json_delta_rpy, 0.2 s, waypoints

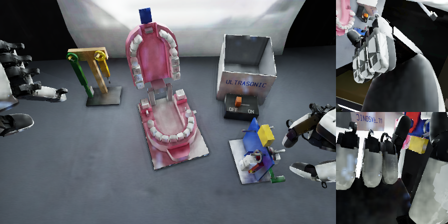R 355 -192 83, 6 81 -58, -98 -6 -18, 30, tips 38 100 69, 40 46 76, 25 72 4, 39 72 -9, 54 69 -26. L 405 273 206, -1 -39 -92, 34 -87 37, 54, tips 28 -109 71, 31 -32 74, 17 -69 6, 32 -69 -7, 46 -70 -20. Camera 180 42 485, 59 3 -81, -1 -100 -5

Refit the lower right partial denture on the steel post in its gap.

{"right": {"position": {"x": 1.0, "y": 1.9, "z": -3.1}, "rotation": {"roll": 1.1, "pitch": 1.0, "yaw": -1.0}, "grip": 0.36, "thumb": {"thumb_x": 0.0, "thumb_y": -0.5, "thumb_z": -0.1}, "index": {"index_x": 0.0, "index_y": 0.4, "index_z": -0.1}}, "left": {"position": {"x": -0.2, "y": 0.2, "z": -0.1}, "rotation": {"roll": 0.1, "pitch": 0.0, "yaw": 0.0}, "grip": 0.61, "index": {"index_x": 0.0, "index_y": -0.1, "index_z": 0.0}}}
